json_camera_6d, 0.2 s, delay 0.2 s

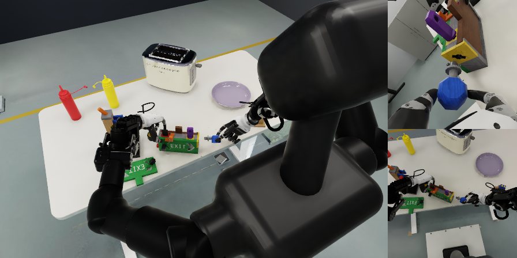R 87 42 944, -83 55 8, 1 -13 99, 35, tips -21 114 186, -22 169 203, -34 117 152, -55 123 145, -76 129 139. L -123 27 956, 46 66 60, 22 -74 64, 46, tips 20 124 171, 22 203 183, 30 145 130, 52 150 125, 74 154 119. Camera 811, 0 -66 -75
{"right": {"position": [0.087, 0.042, 0.944], "rotation": [-0.554, -0.826, -0.104, 0.008, -0.130, 0.992], "gripper": 0.035, "thumb": [-0.021, 0.114, 0.186], "index": [-0.022, 0.169, 0.203], "middle": [-0.034, 0.117, 0.152], "ring": [-0.055, 0.123, 0.145], "little": [-0.076, 0.129, 0.139]}, "left": {"position": [-0.123, 0.027, 0.956], "rotation": [-0.862, 0.165, 0.480, 0.216, -0.737, 0.641], "gripper": 0.046, "thumb": [0.020, 0.124, 0.171], "index": [0.022, 0.203, 0.183], "middle": [0.030, 0.145, 0.130], "ring": [0.052, 0.150, 0.125], "little": [0.074, 0.154, 0.119]}}

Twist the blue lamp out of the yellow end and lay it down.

{"right": {"position": [0.087, -0.022, 0.920], "rotation": [-0.730, -0.558, -0.395, -0.256, -0.313, 0.915], "gripper": 0.000, "thumb": [-0.021, 0.114, 0.186], "index": [-0.022, 0.169, 0.203], "middle": [-0.034, 0.117, 0.152], "ring": [-0.055, 0.123, 0.145], "little": [-0.076, 0.129, 0.139]}, "left": {"position": [-0.123, 0.027, 0.956], "rotation": [-0.862, 0.165, 0.480, 0.216, -0.737, 0.641], "gripper": 0.000, "thumb": [0.020, 0.124, 0.171], "index": [0.022, 0.203, 0.183], "middle": [0.030, 0.145, 0.130], "ring": [0.052, 0.150, 0.125], "little": [0.074, 0.154, 0.119]}}
